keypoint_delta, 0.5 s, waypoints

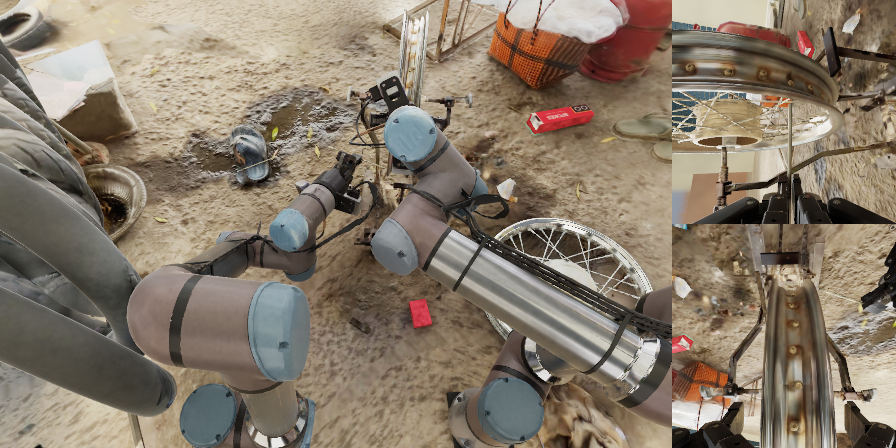R 152 622 663, 14 61 78, -99 4 15, 87. L 48 762 667, 47 24 85, -8 97 -23, 5. Camera 1092, 0 85 53, 100 0 0

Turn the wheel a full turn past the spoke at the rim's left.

R508576461498518481507519483 L500500500500494501500505499
